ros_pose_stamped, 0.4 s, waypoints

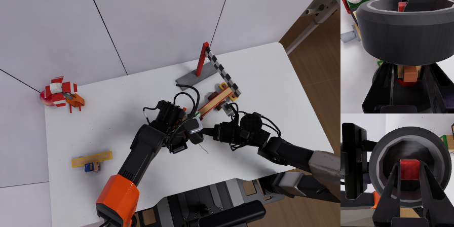R 274 -38 169, 43 83 -37, 2 -42 -91, 20. L 270 12 151, 1 -48 -88, -100 -9 4, 31. Camera 177 86 823, 27 -7 -96, -26 -97 0
right_pose: {position: {x: 0.2745, y: -0.0382, z: 0.1695}, orientation: {x: -0.820, y: 0.109, z: -0.190, w: 0.529}}
right_gripper: {position: 0.0199}
left_pose: {position: {x: 0.2701, y: 0.0124, z: 0.1508}, orientation: {x: 0.718, y: -0.652, z: 0.169, w: 0.179}}
left_gripper: {position: 0.0313}

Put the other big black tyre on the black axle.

right_pose: {position: {x: 0.2752, y: -0.0398, z: 0.1725}, orientation: {x: -0.817, y: 0.109, z: -0.196, w: 0.531}}
right_gripper: {position: 0.0000}
left_pose: {position: {x: 0.2703, y: 0.0140, z: 0.1505}, orientation: {x: 0.722, y: -0.650, z: 0.162, w: 0.174}}
left_gripper: {position: 0.0000}
